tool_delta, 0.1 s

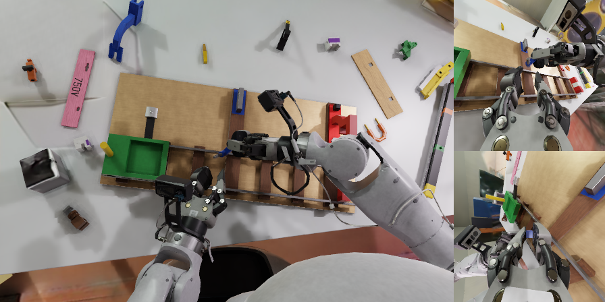R 117 778 207, -84 50 20, 53 75 38, 12. L 81 775 138, 36 21 91, 84 -50 -22, 22. Camera 868, 13 96 24, 99 -14 0

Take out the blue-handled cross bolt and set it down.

R500500500500500500488 L500499498500500500501
